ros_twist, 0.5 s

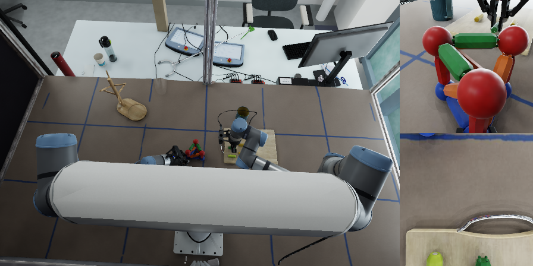R 470 -181 38, 0 0 -100, 100 0 0, 16. L 399 91 20, 39 -67 -64, -86 -50 0, 34. Camera -144 5 1489, 44 1 -90, 4 -100 1

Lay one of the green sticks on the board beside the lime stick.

right_twist: {linear: {x: 0.000, y: 0.000, z: -0.001}, angular: {x: 0.00, y: 0.00, z: 0.00}}
right_gripper: {position: 0.035}
left_twist: {linear: {x: 0.000, y: 0.000, z: 0.000}, angular: {x: 0.00, y: 0.00, z: 0.00}}
left_gripper: {position: 0.000}
